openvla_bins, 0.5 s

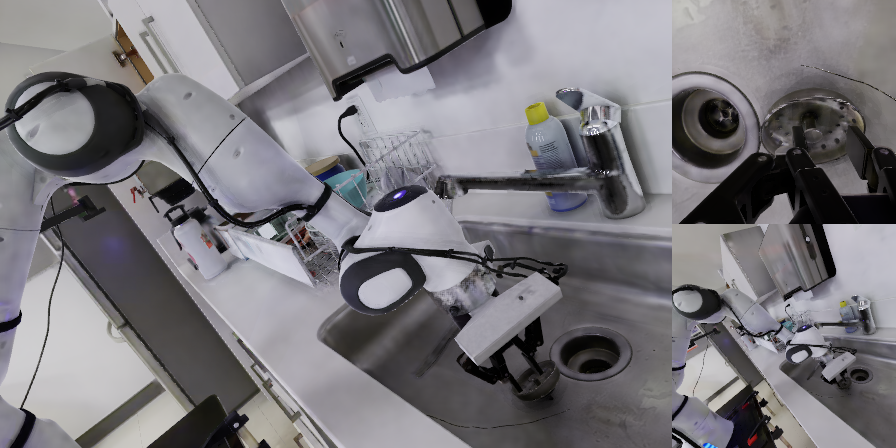R 282 226 646, 59 77 26, -79 62 -3, 36. Camera 422, -47 -82 -31

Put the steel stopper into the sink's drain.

129 130 129 128 128 127 1
